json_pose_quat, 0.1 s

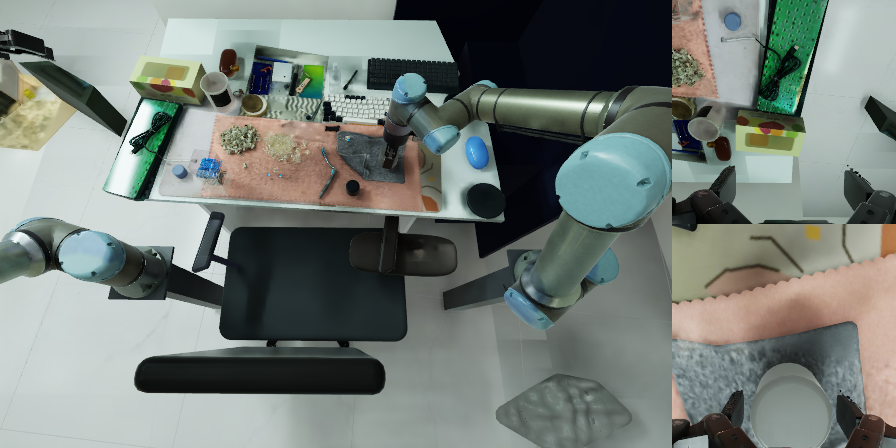R 376 -155 37, 0 1 -100, -97 25 0, 77. L 374 657 431, 52 -1 -86, 0 100 -1, 88. Camera -176 15 957, 33 0 -94, 1 -100 0
{"right": {"position": [0.376, -0.155, 0.037], "rotation": [0.004, -0.611, 0.791, 0.001], "gripper": 0.077}, "left": {"position": [0.374, 0.657, 0.431], "rotation": [0.269, -0.001, 0.963, -0.003], "gripper": 0.088}}

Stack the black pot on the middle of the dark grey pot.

{"right": {"position": [0.375, -0.156, 0.039], "gripper": 0.078}}
